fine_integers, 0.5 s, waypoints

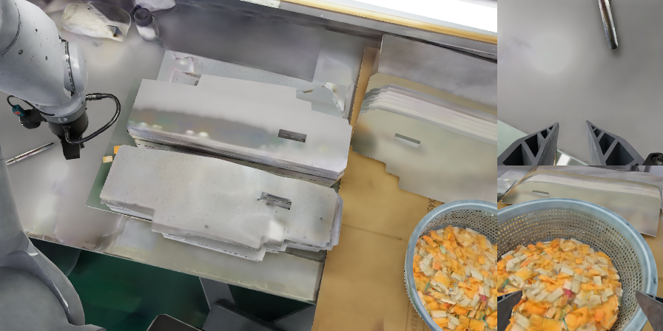R 251 -401 155, 75 31 -58, 37 -93 -1, 82. L 277 453 48, -14 14 -98, 80 60 -2, 20. Camera 101 7 824, 32 14 -94, 40 -92 0
25070,-40060,15493,-25950,-4956,-13306,8203,27731,45293,4822,-13192,-26412,-999,1984

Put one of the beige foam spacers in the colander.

25070,-40060,15493,-25950,-4956,-13306,8203,28176,40457,2715,-15403,-28296,622,2080
